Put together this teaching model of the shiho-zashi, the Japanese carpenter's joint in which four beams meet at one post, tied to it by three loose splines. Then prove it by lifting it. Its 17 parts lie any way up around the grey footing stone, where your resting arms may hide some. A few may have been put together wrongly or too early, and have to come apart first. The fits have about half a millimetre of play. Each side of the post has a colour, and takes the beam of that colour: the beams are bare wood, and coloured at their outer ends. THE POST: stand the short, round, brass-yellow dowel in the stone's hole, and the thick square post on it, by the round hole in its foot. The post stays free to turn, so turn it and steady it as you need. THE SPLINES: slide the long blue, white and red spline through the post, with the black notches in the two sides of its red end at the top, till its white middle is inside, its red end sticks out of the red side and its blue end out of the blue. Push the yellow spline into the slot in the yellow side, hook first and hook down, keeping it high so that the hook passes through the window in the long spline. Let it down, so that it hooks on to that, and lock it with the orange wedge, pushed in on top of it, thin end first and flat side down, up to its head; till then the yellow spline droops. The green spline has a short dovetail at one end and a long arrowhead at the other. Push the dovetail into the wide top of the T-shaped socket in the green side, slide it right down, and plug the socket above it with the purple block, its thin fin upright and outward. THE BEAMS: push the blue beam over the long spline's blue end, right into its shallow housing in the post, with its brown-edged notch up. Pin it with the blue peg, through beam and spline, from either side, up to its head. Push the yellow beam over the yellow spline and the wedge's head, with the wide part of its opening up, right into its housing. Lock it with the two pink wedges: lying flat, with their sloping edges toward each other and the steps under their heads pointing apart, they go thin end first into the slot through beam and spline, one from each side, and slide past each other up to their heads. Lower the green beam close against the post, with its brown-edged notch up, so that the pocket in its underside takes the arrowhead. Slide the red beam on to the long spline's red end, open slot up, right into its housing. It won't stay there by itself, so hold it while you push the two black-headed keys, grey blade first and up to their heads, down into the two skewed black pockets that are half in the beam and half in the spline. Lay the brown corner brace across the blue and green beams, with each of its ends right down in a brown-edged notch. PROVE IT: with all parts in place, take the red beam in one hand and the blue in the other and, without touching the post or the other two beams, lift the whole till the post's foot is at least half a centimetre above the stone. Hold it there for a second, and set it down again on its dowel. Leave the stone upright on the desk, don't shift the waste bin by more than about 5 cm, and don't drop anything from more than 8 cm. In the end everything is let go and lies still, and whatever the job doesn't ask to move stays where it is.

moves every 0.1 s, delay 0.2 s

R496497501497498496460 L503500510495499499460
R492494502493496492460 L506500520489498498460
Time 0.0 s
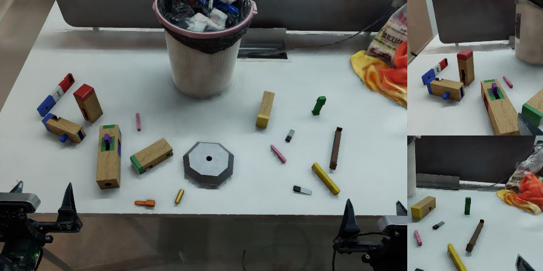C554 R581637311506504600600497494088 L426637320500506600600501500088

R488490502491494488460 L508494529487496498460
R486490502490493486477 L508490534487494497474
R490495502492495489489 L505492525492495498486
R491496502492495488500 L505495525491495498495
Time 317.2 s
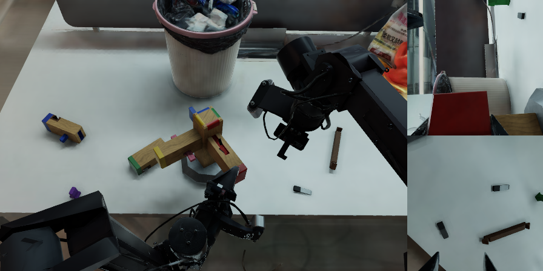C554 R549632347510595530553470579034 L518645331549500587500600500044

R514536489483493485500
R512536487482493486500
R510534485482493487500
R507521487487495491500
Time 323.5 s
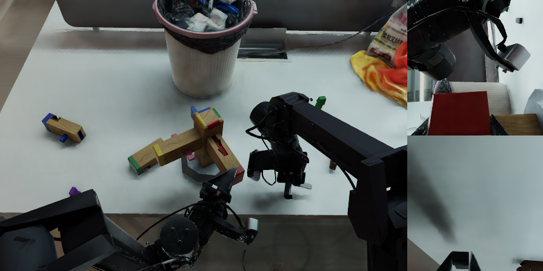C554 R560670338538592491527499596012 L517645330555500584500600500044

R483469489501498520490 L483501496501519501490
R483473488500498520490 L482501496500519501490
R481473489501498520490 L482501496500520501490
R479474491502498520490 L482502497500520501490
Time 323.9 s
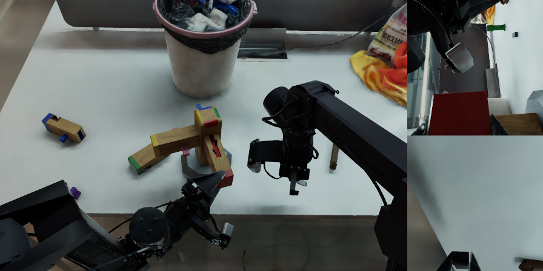C554 R554659335515599495526501597012 L511645328572499570500600501044

R478475493502498520490 L482502497500520501490
R475477495502497521490 L483502497499520501490
R474477497503497521490 L483503498499520501490
R470478499503496521490 L486503499499518501490
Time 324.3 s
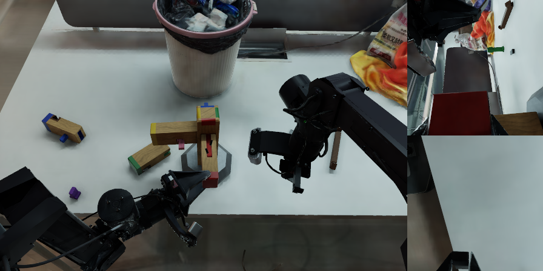C554 R546650333490599499524504597012 L503645328586499550500600502044

R468478501503496521490 L488503499499515501490
R465478503503495522490 L492503499499512501490
R463477505504495522490 L494503499498510501490
R461477507504494522490 L497502499498507501490
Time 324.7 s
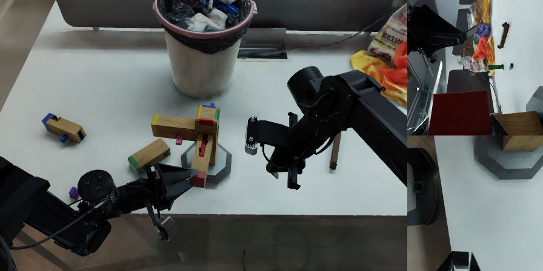C554 R536643333465594502519505598012 L497645329595499532500600502044

R460478507504494521490 L499502498498504501490
R472485505502496515490 L501503498
R472487505501496514490 L501503498
R468485507501496516490 L501502498
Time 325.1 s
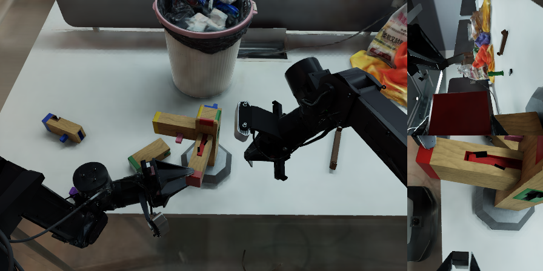C554 R523636336443582504512503599012 L496645329596499526500600502044

R471487505501496514490 L501502498
R471486504501496515490 L500502498
R471486505501496515490 L500502499
R471486505501496515490
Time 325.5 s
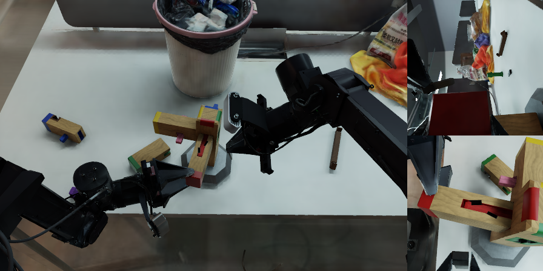C554 R514632338430571503507502600012 L496645329597500526500600502044

R476488503501497513490
R480489502501497511490
R482491501500497509490
R485492501500498508490
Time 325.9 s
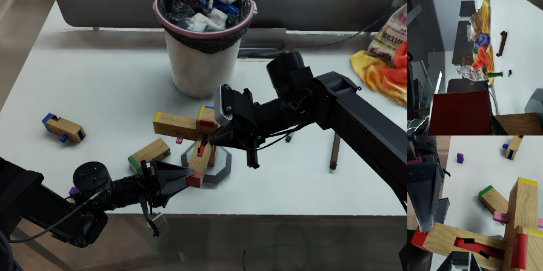C554 R505628340420560502503500600012 L496645329597500526500600501044

R489494501500498506490
R492498500500499505490
R494503500499499503490
R495505500
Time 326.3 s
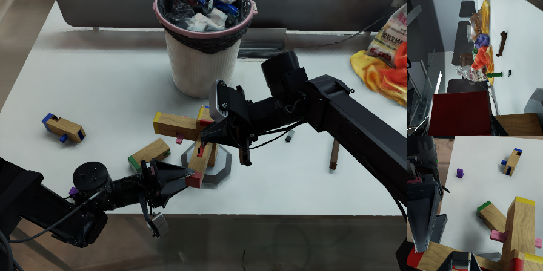C554 R501627341416553502502500600012 L496645329597500525500600501044

R495505500500499503490
R496505499
R496501499
R497497499
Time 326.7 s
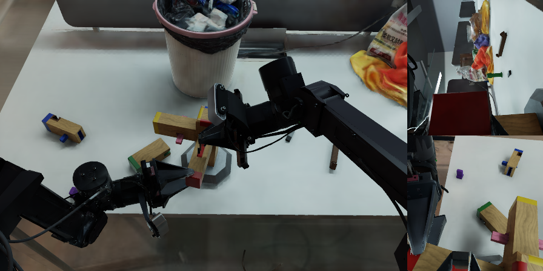C554 R500629341415552501502500600012 L496645329597500525500600501044

R497497499
R498497499
R498497499
R498497499
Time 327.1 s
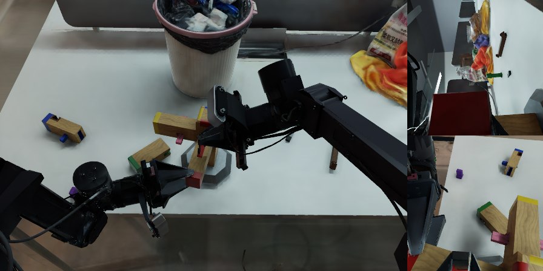C554 R500630341414552501501500600012 L496645329597500525500600501044

R498498500
hold
hold
hold
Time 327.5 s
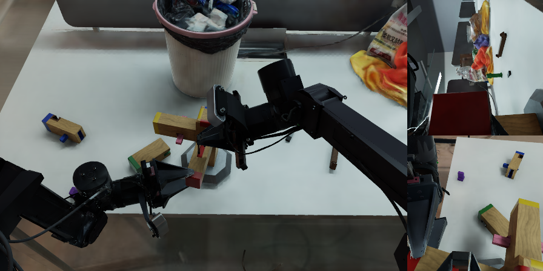C554 R499629340414551501501500600012 L496645329597500525500600501044

hold
R501503501501498501490
R501505502501496501490
R502504502501497501490
R502502500
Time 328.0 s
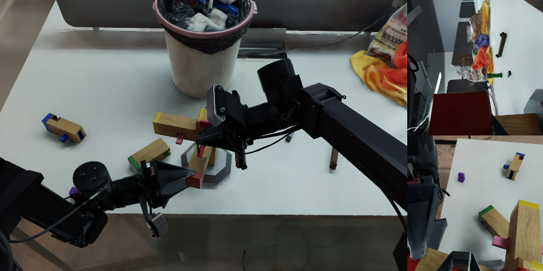C554 R499629341413550500500500600012 L496645329597500525500600501044

hold
hold
hold
hold
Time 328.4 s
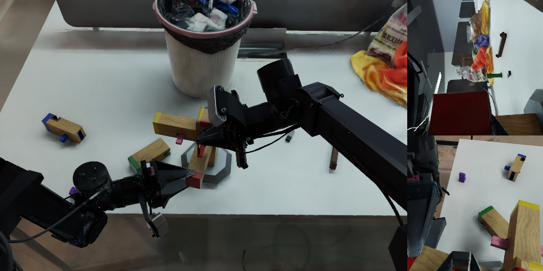C554 R499630341413549498498500600012 L496645329597500525500600501044

hold
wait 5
R500501500501501500490
R501503500501502500490
R500503502
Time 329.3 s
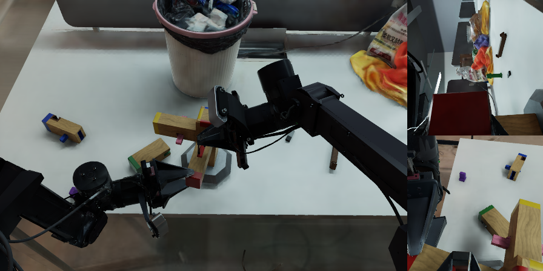C554 R500631341413550498498500600012 L496645329597500525500600501044

R499503503
R500504503
R500506502
R500506502
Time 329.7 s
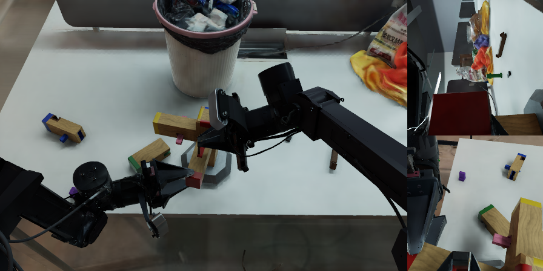C554 R500632341413549499498499600012 L496645329597500525500600501044

R500506502
R500505502
R500504502
R500503502
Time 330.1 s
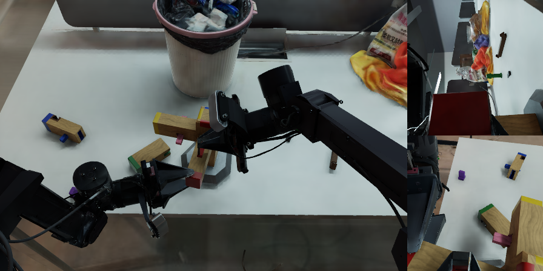C554 R500633341413549499498498600012 L496645329597500525500600501044

R500503502
R500503501
R500502501
hold
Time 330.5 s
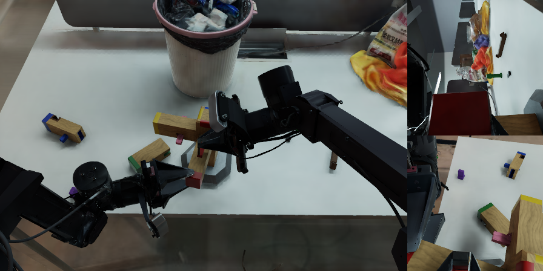C554 R500633341413549500499498600012 L496645329597500525500600501044

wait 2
R500504500
R500507500499501500490
R500509500
R499509500499501499490
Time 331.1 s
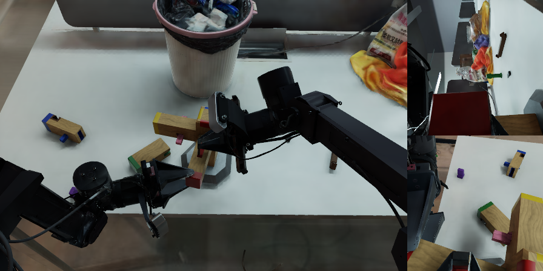C554 R500634341413550500499498600012 L496645329597500525500600501044

R499507500
R500506500
R500506500
R500507500
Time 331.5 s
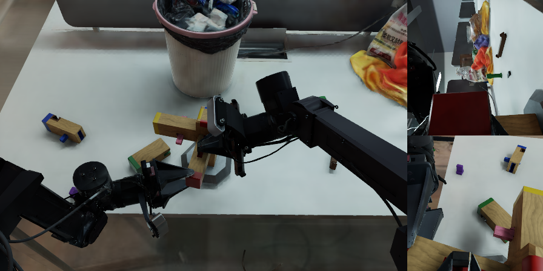C554 R500637341414550501500499600012 L496645329597500525500600501044

R500507500
R500505500
R500503500
R500503500
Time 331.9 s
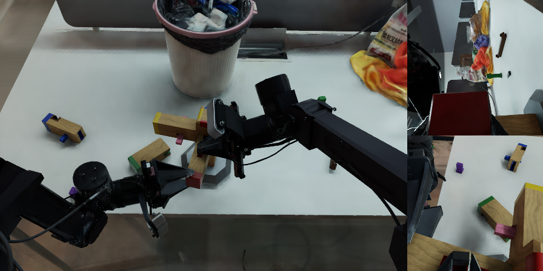C554 R499638341413550501500499600012 L496645329597500525500600501044

R500503500
R500503500
R500503500
R500503500
R500503500
R500503500
R500503500
R500503500
R500503500
R500502500
R500502500
R500501500
R500499500500500500490
R500499500500500500516
R500500500500500500516
R500499500500500500513
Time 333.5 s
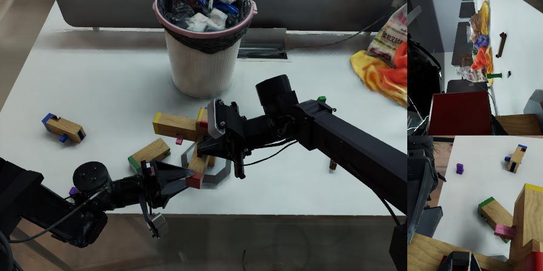C554 R499639341413550501500499600013 L496645329597500525500600501044

R502498500
R502498500
R502498500
R502498500
R502498500
R501498499
R512489500501499500500
R522481500501499498500
R528488500506497493500
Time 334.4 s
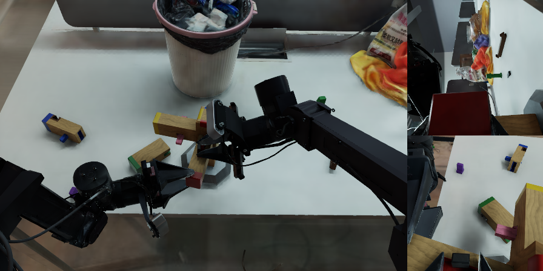C554 R500639341413550500500499600027 L496645329597500525500600501044

R527498498511493489500
R525509496513491486506
R525512497513490485506
R523513499513490485500
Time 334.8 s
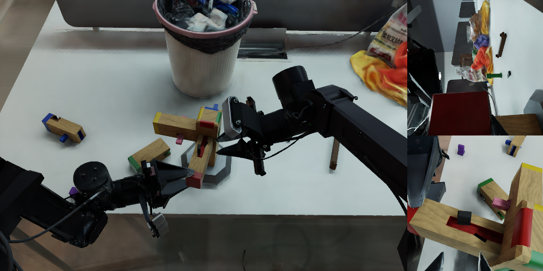C554 R511638341420560501497494600028 L496645329597500525500600501044

R522512502513490485500
R520512505513489485500
R519512508513489485500
R518513512513489485500
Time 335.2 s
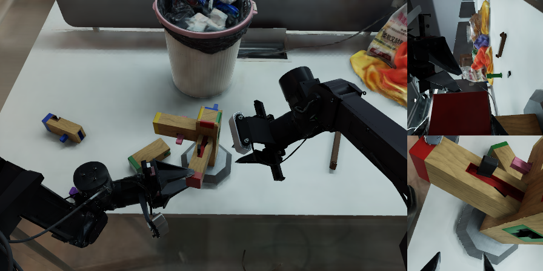C554 R520643341435576503483482597032 L496645329597500525500600501044

R518512514513490486500
R517511517513490486500
R516510519513489486500
R516511521513489485500
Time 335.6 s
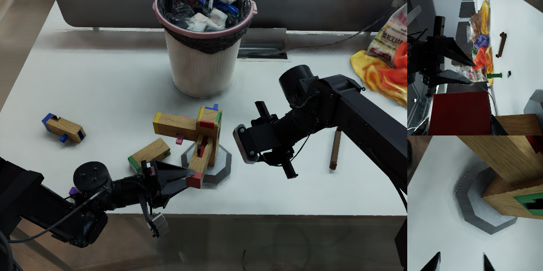C554 R528648344452588508467474591032 L496645329597500525500600501044

R516510521512489485500
R517509523512489485500
R517509525512489485500
R518509526512489484500
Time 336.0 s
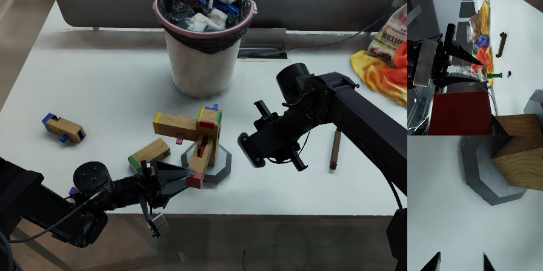C554 R536653351470594515450472582032 L496645329597500525500600501044

R518508526511489484500
R518507526510489483500
R519507526510489483500
R520506525509489483500
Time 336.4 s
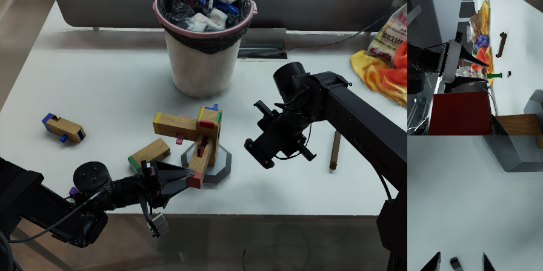C554 R544657359489597523434476571032 L496645329597500525500600501044

R519505524509490484500
R512502518507493490500
R509502515505494491500
R509503514504494492500
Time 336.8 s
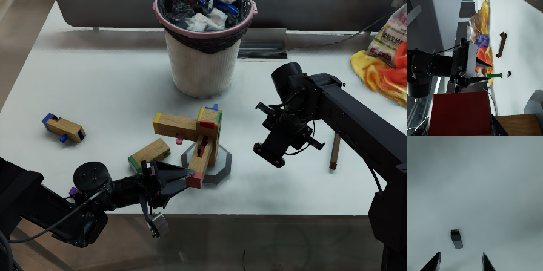C554 R552660366507595530422486561032 L496645329597500525500600501044

R509503513504494492500
R507500512504495494500
R504500509503497496500
R502501507502497496500
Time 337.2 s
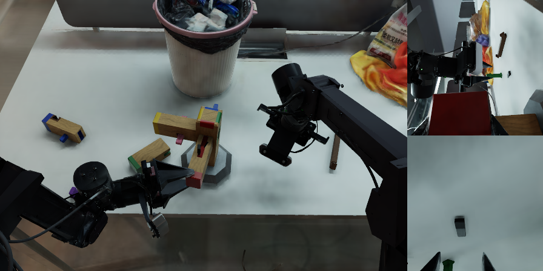C554 R557661370515593534417493556032 L496645329597500525500600501044

R503500507502497496500
R504500508503496496500
R504500509503496496500
R503500508503497496500
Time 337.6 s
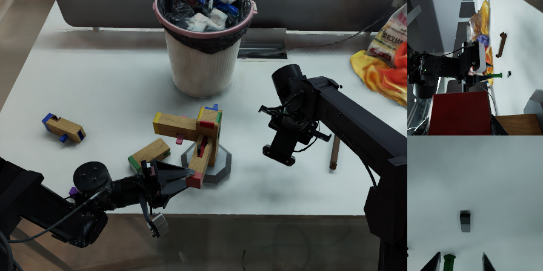C554 R559662371519592535415497553032 L496645329597500525500600501044

R500499506502498498500
R498499504
R497499503
R497499503
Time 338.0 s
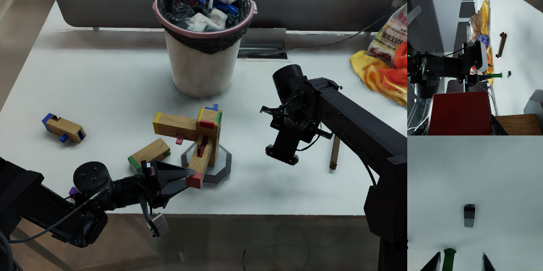C554 R561662372522590537414500551032 L496645329597500525500600501044

R497499503
R498499503
R498499502
R498500501
hold
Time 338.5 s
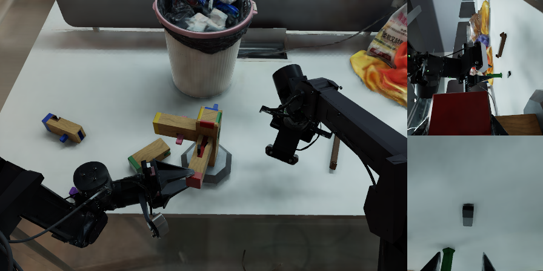C554 R561662373522590538414500550032 L496645329597500525500600501044

hold
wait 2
R501509502
R503517505
R504523506
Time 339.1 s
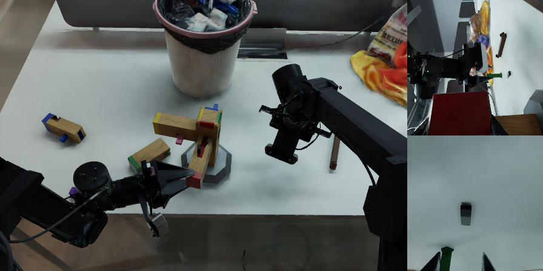C554 R560662373521590539413499550032 L496645329597500525500600501044

R504522506
R503515505
R503512504
R503511503
